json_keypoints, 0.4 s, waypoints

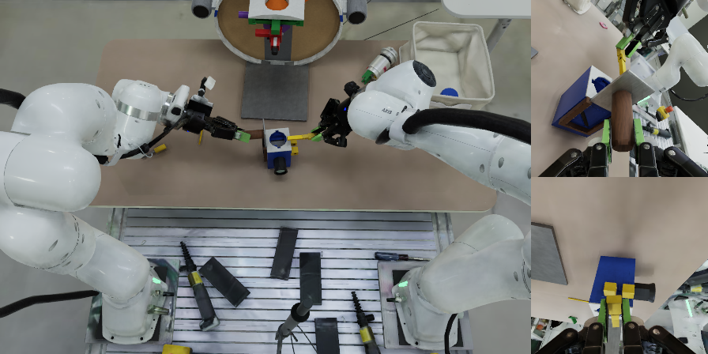R 356 -98 136, 5 54 -84, -98 -13 -14, 15. L 350 95 134, -19 -94 -27, -70 -6 71, 25. Camera -245 18 1165, 42 2 -91, 2 -100 -1
{"right": {"points": [349.8, -162.7, 237.0, 372.8, -95.4, 138.8, 338.2, -99.9, 133.9]}, "left": {"points": [373.0, 207.9, 166.9, 334.3, 93.4, 150.1, 365.5, 96.1, 118.4]}}

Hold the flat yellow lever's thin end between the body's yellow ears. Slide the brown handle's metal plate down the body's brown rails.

{"right": {"points": [349.7, -162.8, 237.1, 365.4, -96.4, 137.8, 345.7, -99.0, 135.0]}, "left": {"points": [373.7, 208.1, 153.4, 343.7, 94.2, 128.2, 357.9, 95.5, 113.6]}}
